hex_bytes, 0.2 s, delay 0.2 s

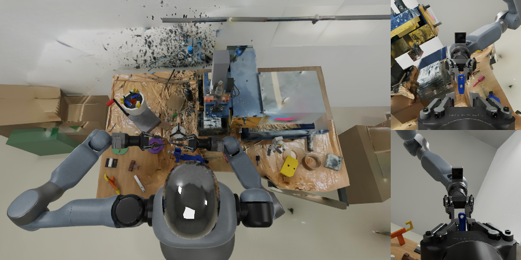R -126 1036 336, -99 -16 1, 8 -43 90, 14. L -168 1039 340, 92 38 11, -7 43 -90, 28. Camera 1283, -1 93 36, 100 1 0

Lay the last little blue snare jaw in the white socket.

800800800800800800FFF7FB7FD837800800800BB7
